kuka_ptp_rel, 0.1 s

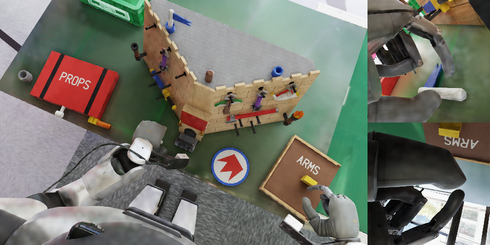R joints 32 -53 -8 -116 41 -4 -8, 297 -353 187, 24 37 -90, 96 4 28, 21, tips 97 101 120, 79 147 118, 44 105 59, 26 112 67, 5 111 69. L joints 0 -4 -34 -97 -79 -45 40, 310 106 30, -7 17 -98, -99 7 8, 25, tips 47 -102 136, 37 -153 130, 12 -108 69, -7 -113 76, -29 -111 74. Camera 183 -33 974, 22 9 -97, 36 -93 0

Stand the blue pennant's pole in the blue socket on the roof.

R: GRIP(25.2)
L: PTP_REL {A1 0.06, A2 0.15, A3 -0.06, A4 0.81, A5 -0.02, A6 0.88, A7 -0.14}
L: GRIP(23.8)
